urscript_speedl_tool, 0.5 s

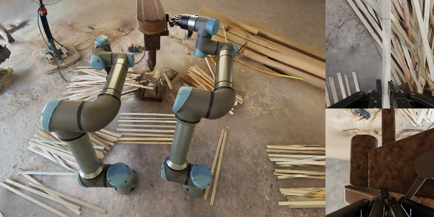R 44 495 983, -74 21 64, -65 -1 -76, 0. L -320 830 781, 0 100 0, 20 0 98, 13. Camera 1072, 2 83 55, 100 -3 0

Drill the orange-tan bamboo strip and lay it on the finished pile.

speedl(in_tool([0.000, 0.000, 0.000, 0.00, 0.00, 0.00]), a=5) # right
rq_move(255) # right
speedl(in_tool([0.200, 0.135, 0.108, 0.00, -0.13, -0.19]), a=5) # left
rq_move(255) # left
